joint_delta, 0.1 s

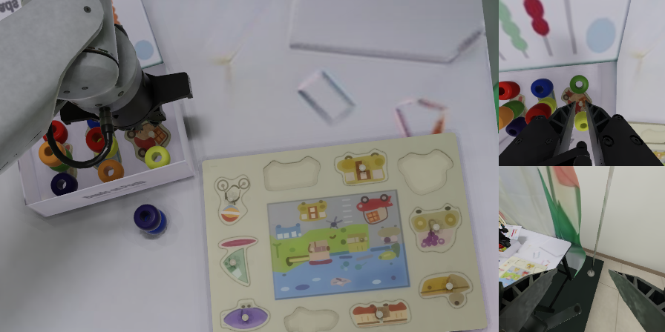R joints 11 34 -11 -120 66 33 31, 354 -396 328, 75 31 -58, 38 -92 0, 78. L joints 32 -44 -9 -77 -143 42 64, 434 239 31, 1 0 -100, 21 -98 0, 14. Camera 154 6 858, 27 13 -95, 4 -99 -12

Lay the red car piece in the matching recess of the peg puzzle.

L505495502509508500491499
